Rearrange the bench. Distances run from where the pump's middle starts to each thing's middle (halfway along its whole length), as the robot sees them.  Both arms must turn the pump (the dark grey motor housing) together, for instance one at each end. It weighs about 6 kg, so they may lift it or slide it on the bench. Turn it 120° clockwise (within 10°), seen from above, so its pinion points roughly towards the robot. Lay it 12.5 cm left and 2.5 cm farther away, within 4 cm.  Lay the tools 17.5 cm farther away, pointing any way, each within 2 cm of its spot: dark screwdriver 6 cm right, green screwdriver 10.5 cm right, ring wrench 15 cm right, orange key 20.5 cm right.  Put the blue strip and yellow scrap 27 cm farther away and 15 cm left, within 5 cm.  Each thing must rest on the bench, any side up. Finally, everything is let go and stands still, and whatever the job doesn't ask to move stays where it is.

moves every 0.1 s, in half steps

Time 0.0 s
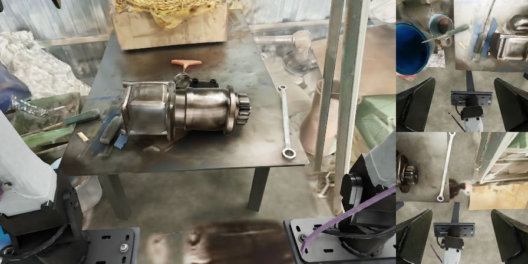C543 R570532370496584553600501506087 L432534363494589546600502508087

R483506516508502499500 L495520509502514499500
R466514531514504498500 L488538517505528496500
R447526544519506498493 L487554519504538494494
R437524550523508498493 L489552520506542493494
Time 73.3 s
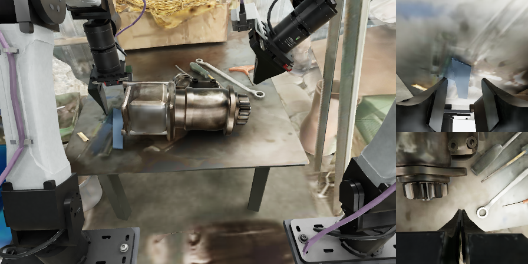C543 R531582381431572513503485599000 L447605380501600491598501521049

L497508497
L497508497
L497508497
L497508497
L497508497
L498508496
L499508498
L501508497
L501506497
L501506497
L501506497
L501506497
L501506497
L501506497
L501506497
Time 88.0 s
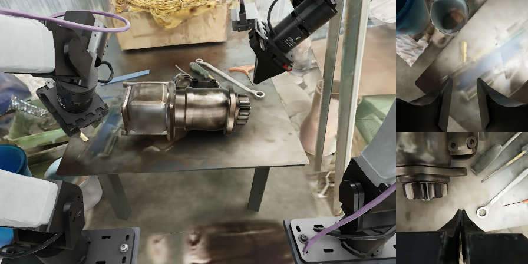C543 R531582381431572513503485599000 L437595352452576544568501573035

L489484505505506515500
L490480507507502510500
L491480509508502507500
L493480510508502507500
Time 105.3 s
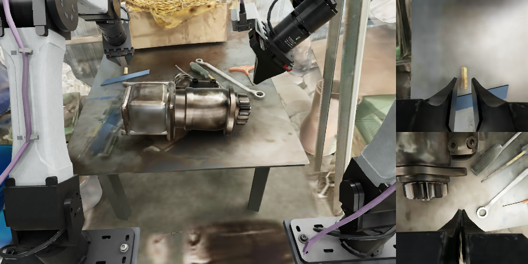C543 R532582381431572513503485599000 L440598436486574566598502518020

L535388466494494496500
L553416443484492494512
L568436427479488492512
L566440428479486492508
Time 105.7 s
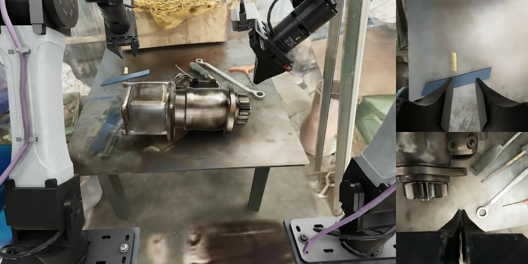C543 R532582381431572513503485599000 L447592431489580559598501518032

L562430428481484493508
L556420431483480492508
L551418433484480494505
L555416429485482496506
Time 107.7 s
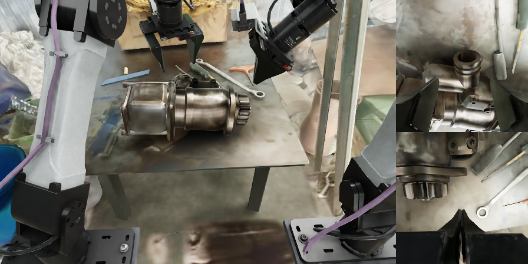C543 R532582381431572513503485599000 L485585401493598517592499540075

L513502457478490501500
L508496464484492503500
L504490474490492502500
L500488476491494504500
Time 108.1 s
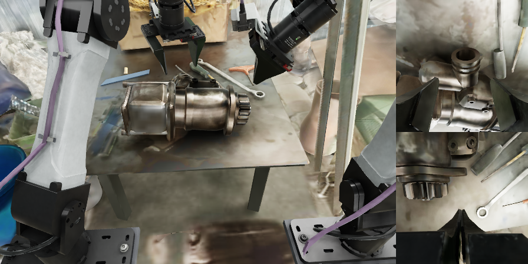C543 R532582381431572513503485599000 L486586400494599514591500542075

L500490476491494504500
L500490476491496504500
L499490474491496504500
L499490474491496504500
L499490474491496504500
L499490474491496504500
L500490476491496504500
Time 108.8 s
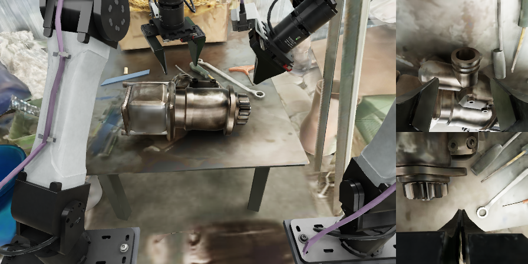C543 R532582381431572513503485599000 L486586400494599514591500543075

L498490477491496504500
L497492479493496503500
L496496482493498503500
L496498482493498503500
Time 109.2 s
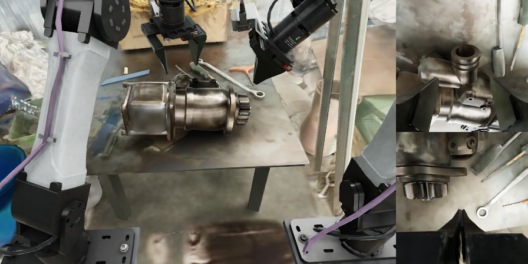C543 R532582381431572513503485599000 L486585399494599513590500543075

L496498482493498503500
L496498482493498503500
L496498482493498503500
L496498482493498503500
L496498482493500503500
L496498482493500503500
L496498482493500503500
L496498482493500503500
R491518504 L502512486495500502500
R483536506 L507526492500500500500
R472554506 L503548497498498501500
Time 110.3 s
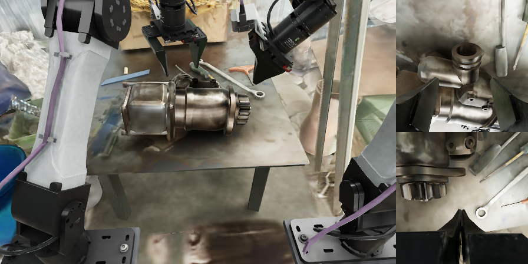C543 R531583381431571514503484599000 L486588397493599510590502543075

R468562506 L498558501
R470552507 L498536514
R475542512 L499532518505498498500
R477538513 L499532516
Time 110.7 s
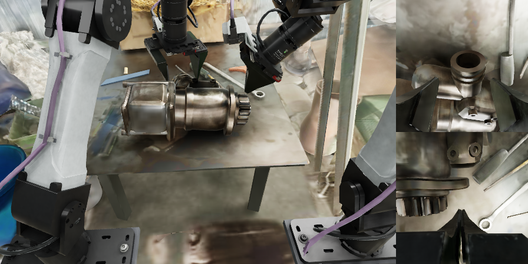C543 R527589382430571513502485599000 L487593397493599510590502543075

R477540508 L497536508
R480540505 L495540504
R484534503 L492540497
R486528502 L491540491495500502500
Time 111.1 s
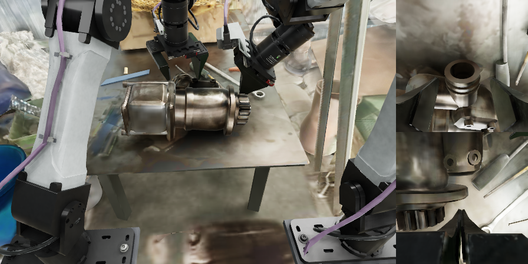C543 R524592383430571513503484599000 L487596400493599514590500543075

R486528502 L490540487493500503500
R485528500 L488538483491500504500
R488528499 L488534483490500502500
R494524496 L487528482488500503500
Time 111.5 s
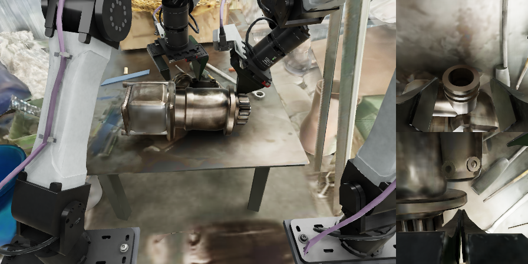C543 R523593383430570513503484599000 L487598401494599515590499543075

R498518496 L486524480488500503500
R498518496 L486522480488500503500
R498518496 L486522480488500503500
R498518496 L488522479488500503500
R498518496 L486522480488500503500
R498518496 L488522479488500503500
R498516496 L486522480488500503500
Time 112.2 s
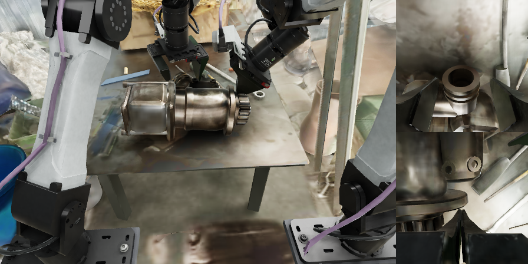C543 R522594383431571513503484599000 L487598401494599515590499543075

R498514496 L488522479488500503500
R499506498 L488522479488500503500
L486522480488500503500
L486522480488500503500
L486522480488500503500
L486522480488500503500
L486522480488500503500
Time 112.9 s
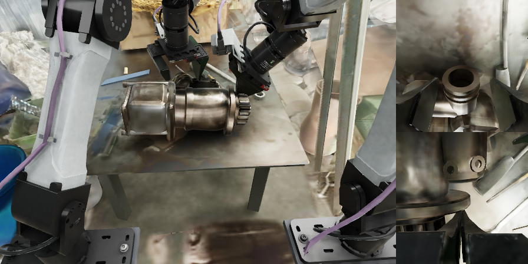C543 R522595383431572513503485599000 L487599401494599515590499543075

L488522479488500503500
L490518478488500503500
L492514477490500502500
L494510476490500502500
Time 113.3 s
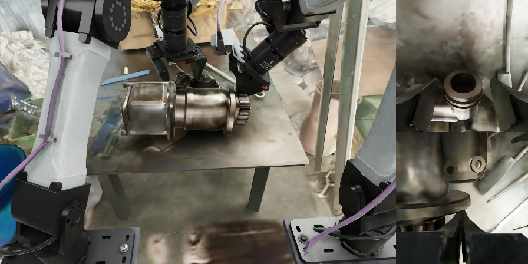C543 R522595383431572513503485599000 L486600401493599515590499544075

L496510476490502502500
L496506476488502503500
L496506476488502503500
R497498493 L496504476488502503460
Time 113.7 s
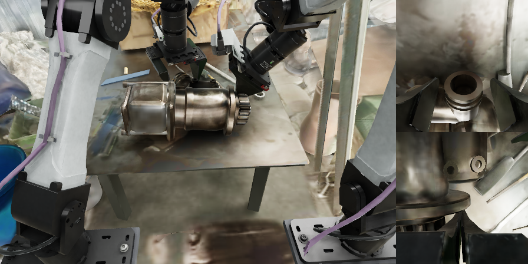C543 R522595383431572513503485599000 L486600401493599515590499544075

R492496486 L496502476488502503460
R492496477 L502500479493508503460
R495490474504498498500 L503498479493514503460
R493482470506502499500 L509498476494528505460
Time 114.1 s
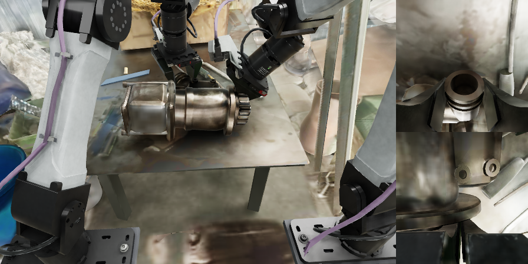C543 R521597380432573513503485599000 L487601400494599513590500544048

R487478457504508498500 L511498475494540505460
R479482444500510500500 L516498473494552505490
R473488435494512501500 L520498471494560505490
R463490433493508503500 L517496470494566507490
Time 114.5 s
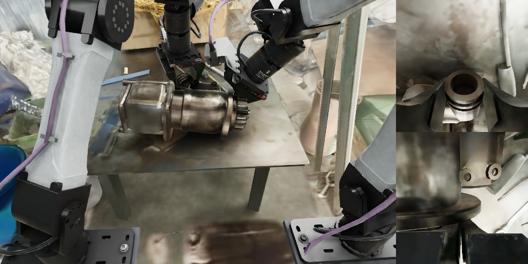C543 R521596376436574520508480598000 L489601400495599514594500535048

R457490434492506506500 L515498471494568507490
R451490435492504510500 L512496473496568506490
R454492437492506510500 L510496474496566506490
R449490442495506513500 L505496473496566506490
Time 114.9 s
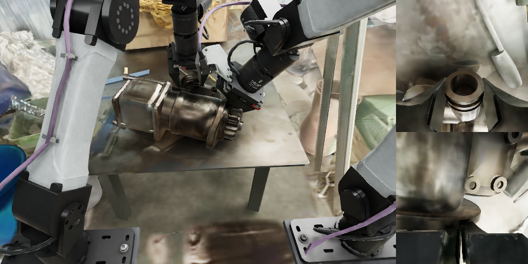C543 R517596369439576523513481597000 L493601398499599513599500512048

R444486444498504514500 L504496474498564505490
R440484446500502515500 L504496474498566505490
R435482448501502517500 L501494473501566506490
R432480452503502521500 L501494473501564506490
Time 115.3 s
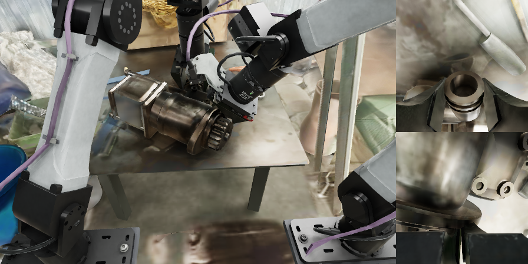C543 R514597362441576527518481596000 L495602395502599512599499489048

R429478455505502522500 L499494474502564505490
R425476460508502523500 L497492475502562505490
R423470467511504524500 L496492476504562505490
R421462481516508526500 L494490476504562505490
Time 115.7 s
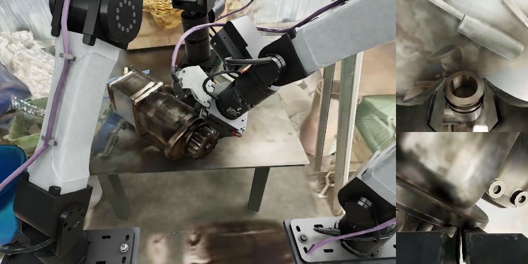C543 R507599352441575529521480596000 L498602391505599510593499463048

R418462484517508527500 L494490476506562504490
R415462488518508529500 L492490477506562504490
R414460491518510529500 L489490476506560504490
R414460495518510529500 L486488478507560506490
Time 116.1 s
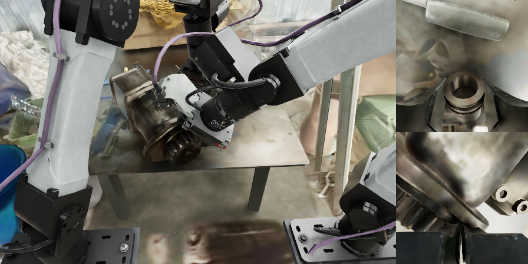C543 R499599347439572534525477594000 L500602386509599508582497443048

R414460499516510530500 L484488479507560506490
R411462503515510533500 L479488479509562505490
R410460506513510534500 L478486479509562505490
R409460508512510536500 L473486479509562505490
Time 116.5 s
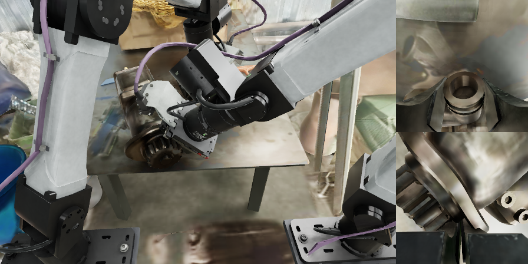C543 R491600343436567537528476593000 L500602381512599506568496426048

R407456514510510537500 L470486478510562507490
R406452516509510540500 L466486478510562507490
R403448518509510540500 L462486480510564507490
R398442522509510540500 L458484480510564508490
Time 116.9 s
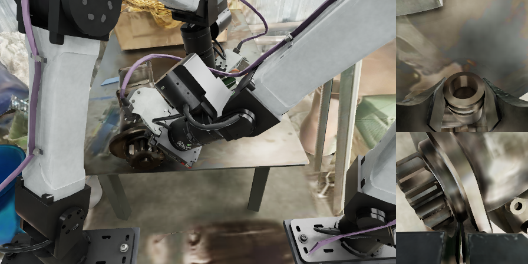C543 R482602340431563537531480593000 L500603376515599503551495414049

R396438527509512540500 L453484479510566508490
R397436534511512539500 L449484479510566508490
R397434540511514539500 L445484481511566510490
R400432545514516540500 L441484481511566510490
